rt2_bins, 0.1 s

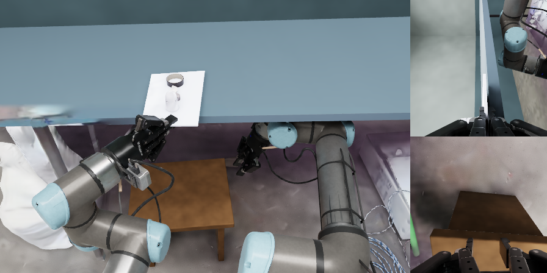R 589 -257 344, 4 46 -89, -99 10 0, 40. L 470 -34 723, 53 -85 0, 1 0 -100, 5. Camera -109 38 1233, 69 -18 -70, -28 -96 -3

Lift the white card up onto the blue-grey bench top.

0 128 128 128 128 128 128 141 128 128 127 128 128 128 254
